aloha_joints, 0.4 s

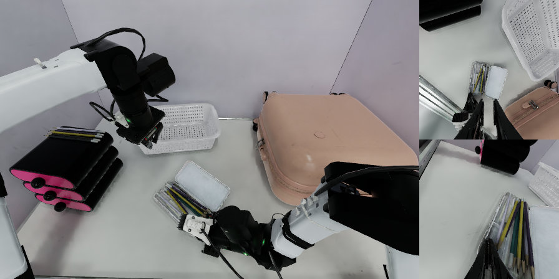R joints 71 121 45 47 5 -18, 171 52 26, 37 80 -48, 92 -24 31, 0. L joints -41 109 115 -86 -8 -103, 301 166 243, 23 -2 -97, 86 -47 21, 14. Camera -88 6 601, 75 0 -66, 2 -100 2
[-0.723, 1.898, 2.008, -1.503, -0.134, -1.792, 0.15, 1.243, 2.104, 0.783, 0.827, 0.094, -0.319, 0.00]

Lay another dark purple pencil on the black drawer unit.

[-0.882, 2.207, 2.053, -1.422, -0.069, -1.896, 0.14, 1.243, 2.104, 0.783, 0.827, 0.094, -0.319, 0.00]
